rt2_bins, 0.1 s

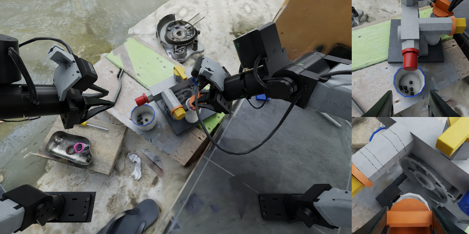R 283 -64 292, 17 69 -71, 97 -26 -3, 39. L 243 164 357, 39 -67 -63, -86 -51 0, 34. Camera 54 0 692, 39 0 -92, 0 -100 0

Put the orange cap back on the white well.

0 128 128 128 128 128 128 255 128 128 128 128 128 128 167
